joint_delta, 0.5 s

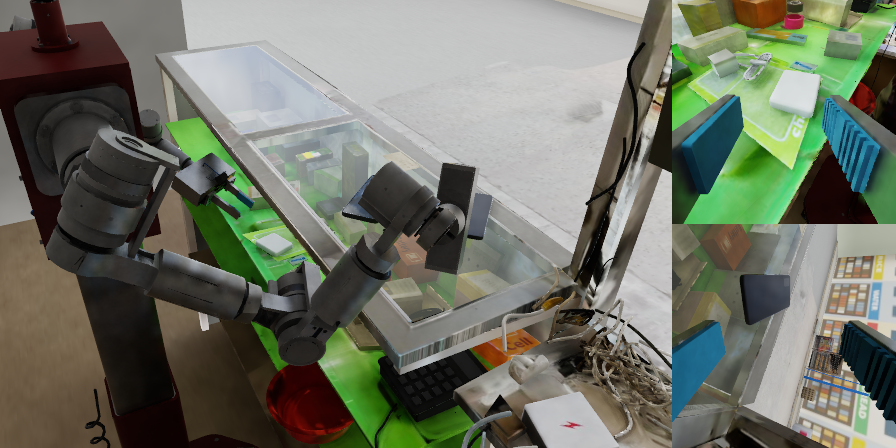R joints 147 -78 106 91 51 -104 59, 511 -364 354, 64 64 -43, 31 29 90, 73. L joints -65 -84 81 -121 -67 66 70, 336 253 78, 52 -73 -44, -81 -58 -1, 50. Camera -28 -1008 841, 38 76 -53, 90 -44 0

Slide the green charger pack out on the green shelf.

R500502500500498500500501 L479467534518553477487499
